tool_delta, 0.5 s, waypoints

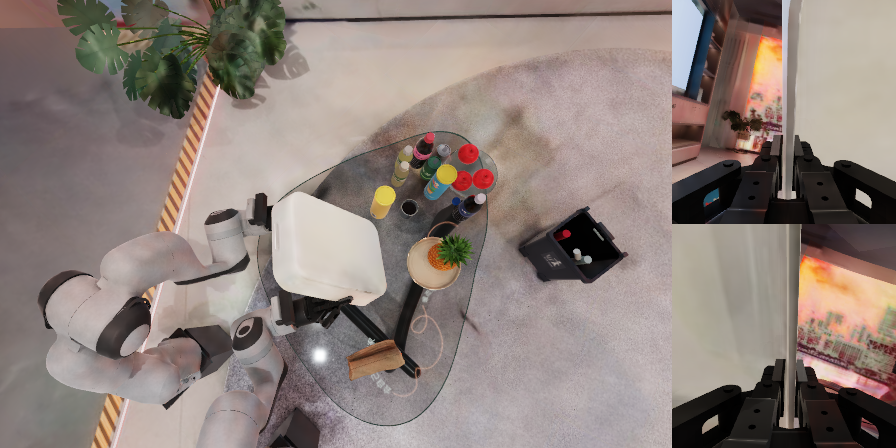R 26 1030 34, 92 -25 29, 20 -34 -92, 6. L -55 1039 280, 95 -30 9, 3 -19 -98, 5. Camera 1383, 0 97 22, 100 0 0

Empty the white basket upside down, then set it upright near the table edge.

R476503486509457496495 L474506495506457488495
